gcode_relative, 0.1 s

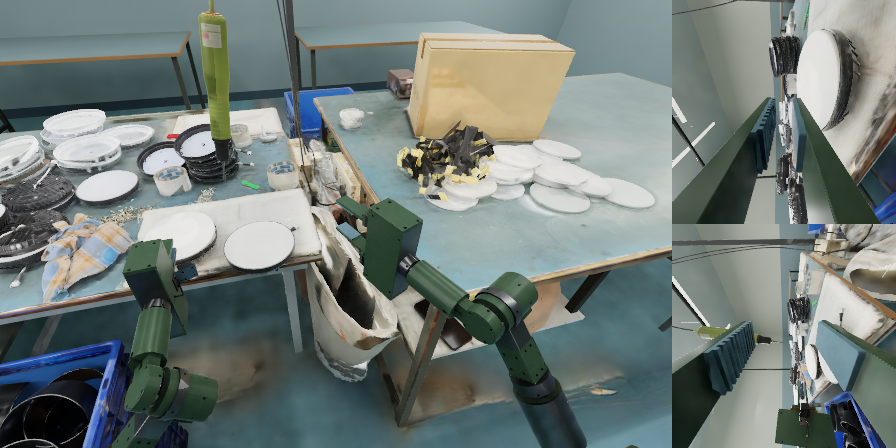R 596 -14 159, 79 61 0, 0 0 -100, 55. L 571 323 95, 94 32 -10, -9 -3 -100, 15. Base. Head 0 40. Camera 135 1 522, 77 0 -64, 1 -100 0

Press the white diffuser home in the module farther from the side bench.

T1 G91 G1 X0.0 Y0.0 Z0.0 A0.0 B0.0 C0.0 S55.8
T2 G91 G1 X1.6 Y-0.6 Z-1.6 A-0.5 B0.4 C0.1 S13.4
